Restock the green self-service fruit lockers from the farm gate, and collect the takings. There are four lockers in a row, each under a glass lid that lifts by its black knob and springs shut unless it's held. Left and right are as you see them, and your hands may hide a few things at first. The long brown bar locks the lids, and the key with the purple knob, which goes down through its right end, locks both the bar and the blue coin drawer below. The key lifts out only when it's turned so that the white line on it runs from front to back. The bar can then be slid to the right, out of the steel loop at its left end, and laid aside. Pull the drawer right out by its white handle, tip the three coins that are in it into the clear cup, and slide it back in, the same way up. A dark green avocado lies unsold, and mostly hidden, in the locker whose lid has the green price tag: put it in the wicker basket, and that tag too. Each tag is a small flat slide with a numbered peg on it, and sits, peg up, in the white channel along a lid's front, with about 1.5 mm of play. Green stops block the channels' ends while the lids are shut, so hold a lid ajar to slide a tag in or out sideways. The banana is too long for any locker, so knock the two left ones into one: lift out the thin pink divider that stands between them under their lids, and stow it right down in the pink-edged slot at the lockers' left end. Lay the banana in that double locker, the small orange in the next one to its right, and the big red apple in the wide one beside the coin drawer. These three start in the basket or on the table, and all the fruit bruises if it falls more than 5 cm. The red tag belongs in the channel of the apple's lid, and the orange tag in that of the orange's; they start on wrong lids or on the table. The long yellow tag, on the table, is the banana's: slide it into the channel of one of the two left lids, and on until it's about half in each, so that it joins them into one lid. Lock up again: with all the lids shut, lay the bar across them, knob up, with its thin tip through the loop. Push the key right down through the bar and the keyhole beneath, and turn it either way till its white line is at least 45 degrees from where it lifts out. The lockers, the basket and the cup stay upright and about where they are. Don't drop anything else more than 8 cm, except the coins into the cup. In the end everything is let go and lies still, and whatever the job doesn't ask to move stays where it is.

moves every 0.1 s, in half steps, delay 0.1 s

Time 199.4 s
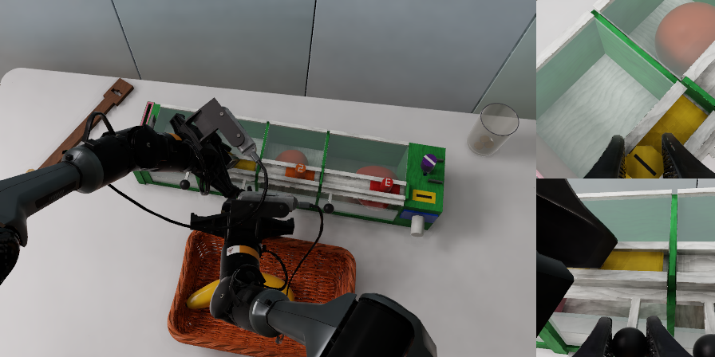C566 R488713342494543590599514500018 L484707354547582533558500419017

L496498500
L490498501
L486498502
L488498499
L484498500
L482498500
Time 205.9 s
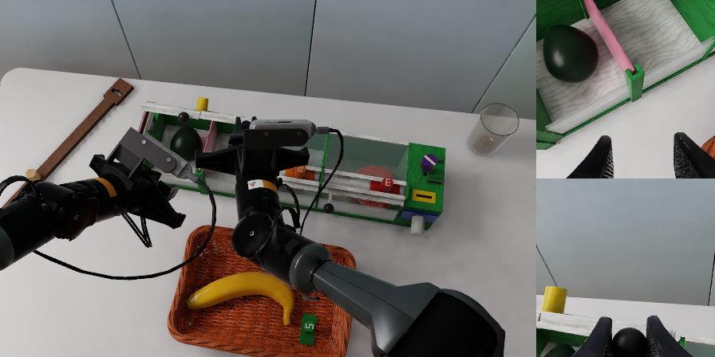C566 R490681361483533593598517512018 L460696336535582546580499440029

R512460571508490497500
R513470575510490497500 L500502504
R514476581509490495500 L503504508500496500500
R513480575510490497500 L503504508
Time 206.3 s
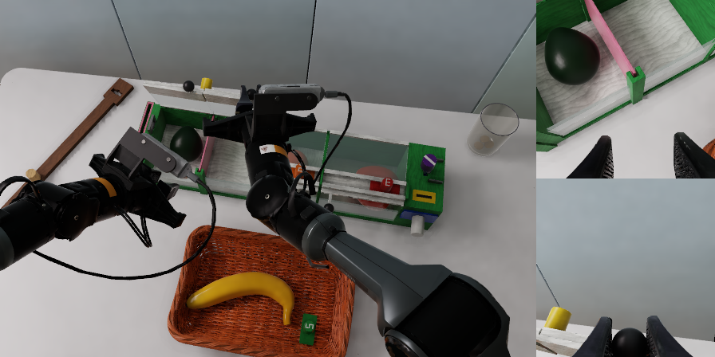C566 R492677371480530593597518515018 L461695337535581546580499440029

R513490577510488497500 L506508515500492502500
R514496581510488497500 L511514521500490502500
R513500573507490495500 L513512523500490500500
R513510573507490495500 L514510531500488500500
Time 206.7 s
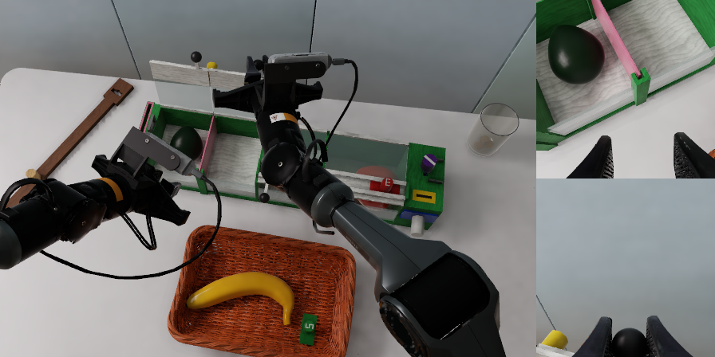C566 R494677386475526593596517521018 L461697338532582548583501444029

R513518575509490495500 L516510534500484498500
R511516561507490495500 L516508530500486498500
R507516545505490495500 L518510534500484500500
R508514535504492496500 L521514540500480500500
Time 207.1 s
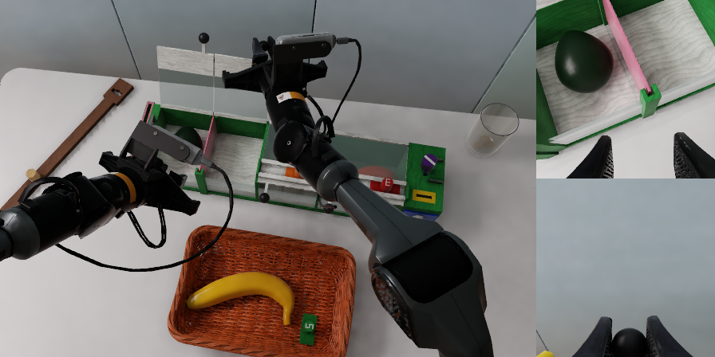C566 R496680396472522593596516525018 L463699342529581550587500451029

R505510524504494496500 L526520553500472500500
R504504514502496496500 L523526560500468500500
R503500506 L516520546500474502500
R502498502 L511518541500476502500
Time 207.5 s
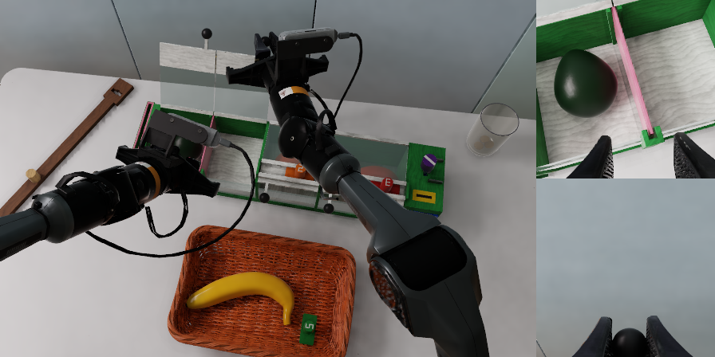C566 R496682398471522593595516526018 L468702349523581554592499462029

L510516537500480502500
L510514537500480502500
L508512533500482502500
L504510530500484504500
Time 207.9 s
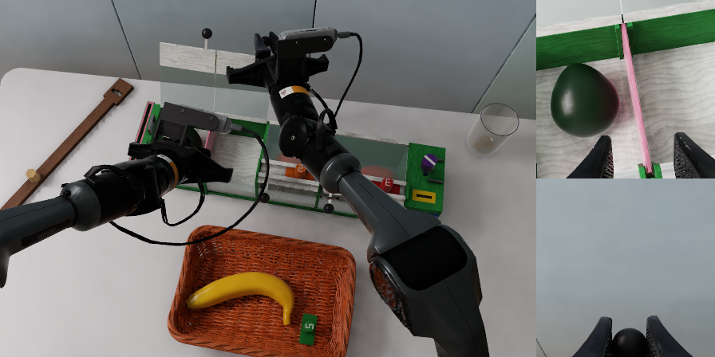C566 R496682398470522593595516526018 L471704355517581556596499472029

L501510524500488504500
L500510520500488504500
L500508520500488504500
L500508520500488504500
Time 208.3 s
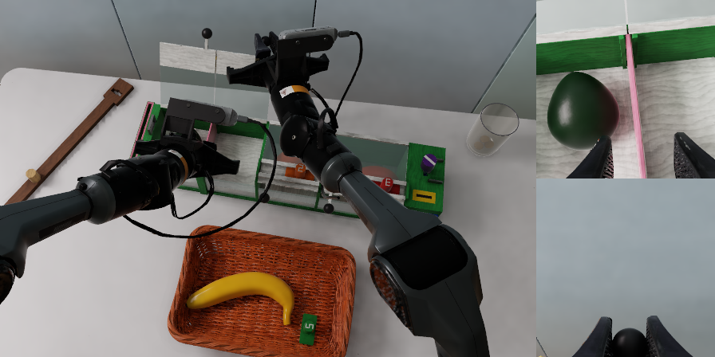C566 R496682399470522593595515527018 L472706358514581557597499477029

L500506520500490504500
L498506514500492504500
L495504511
L495502507
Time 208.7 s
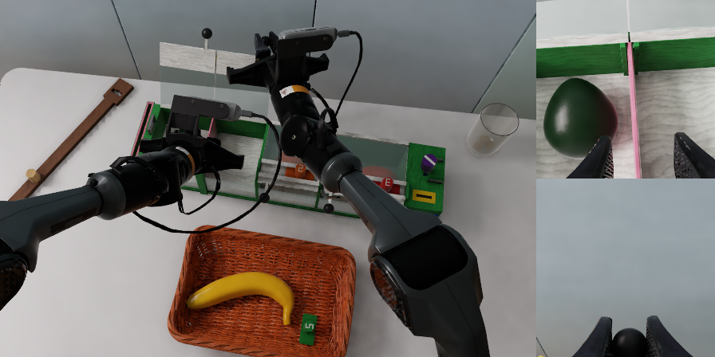C566 R496682399470522593595515527018 L473706359512581558598499481029

L495502507
L495500509
L495502509
L495500507
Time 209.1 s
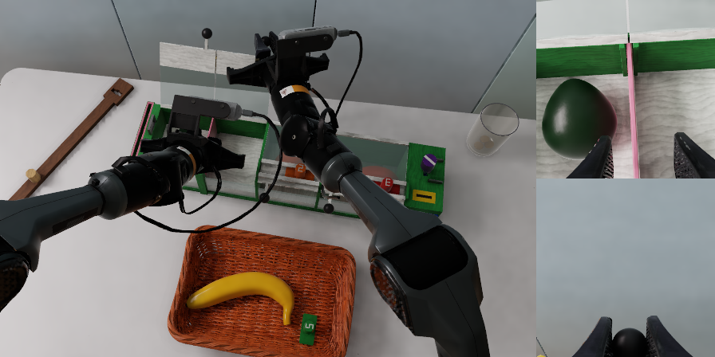C566 R496682399470522593595515527018 L473706360511581558598499482029

L496502502
hold
hold
hold
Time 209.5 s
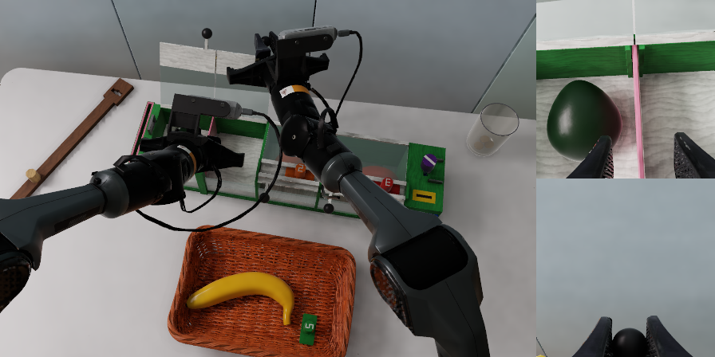C566 R496682398470522593595515527018 L472707360510581558598500482029

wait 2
L500506504500500498491
L501514506500500498491
L501522508500500498494
L499526510
L499524510
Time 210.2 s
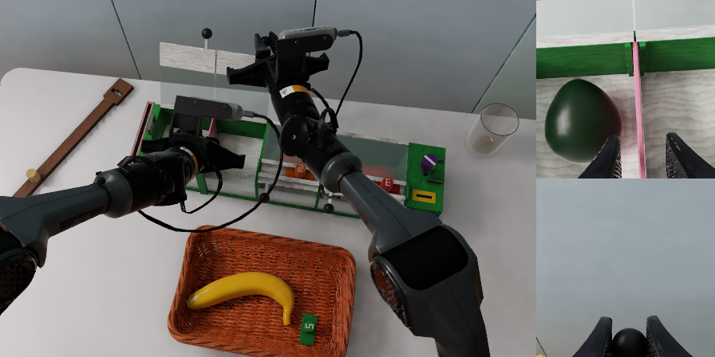C566 R496682398470522593595515527018 L472710361510581558598501482020

L499522510
L499518508
L499518506
L499518506
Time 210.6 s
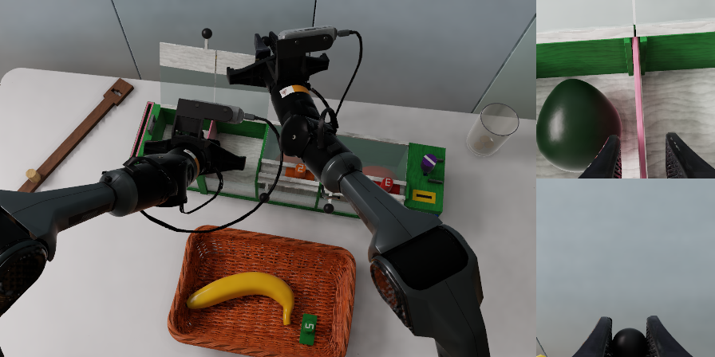C566 R496682398470522593595514527018 L472713362510581558598501482020

L499516506
L498512504
L498506502
L498502502
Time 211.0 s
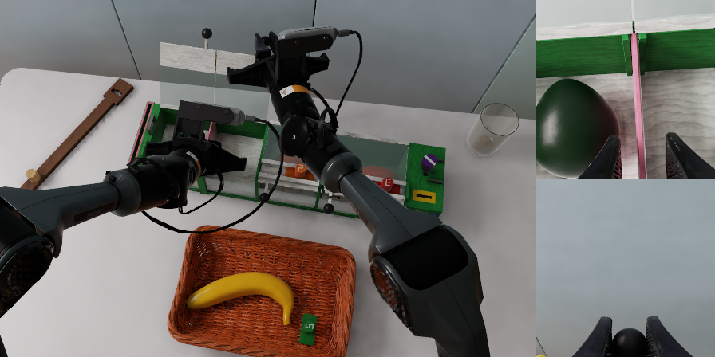C566 R496682398470522593595514527018 L473715362510581558598501482020

hold
hold
hold
hold
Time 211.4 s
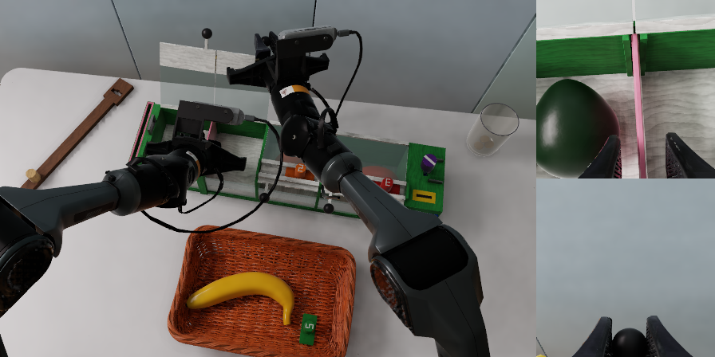C566 R496682398470522593595514527018 L473715363510581558598500482020

hold
hold
hold
L500500500500500500479
